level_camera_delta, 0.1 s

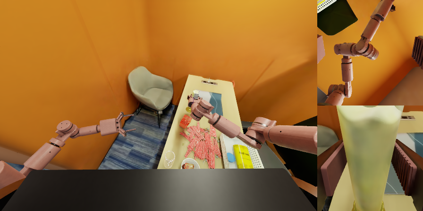R 287 543 617, 28 35 89, 95 0 -30, 42. L -143 510 347, 97 0 22, -19 -57 80, 81. Base. Camera 794, 0 73 69, 100 0 0

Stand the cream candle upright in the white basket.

R522466477500506500490 L500500500500500500501 B500500500
